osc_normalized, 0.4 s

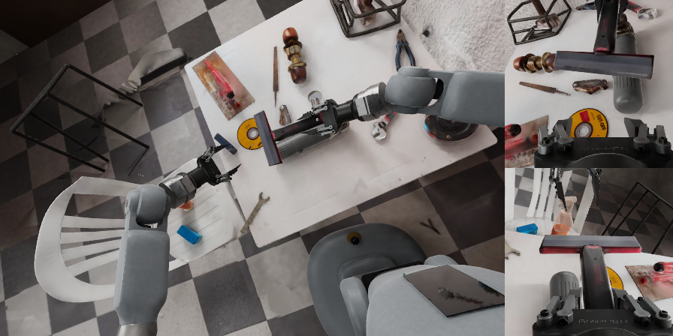R 503 95 172, 24 80 -55, 94 -5 34, 37. L 487 314 169, 41 -64 -64, -90 -19 -39, 67. Camera 208 137 947, 27 16 -95, -26 -94 -23

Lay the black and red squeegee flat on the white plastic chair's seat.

[0.105, 0.481, -0.210, -0.070, -0.077, 0.296, 1.00, 0.000, 0.000, 0.000, 0.000, 0.000, 0.000, -0.29]
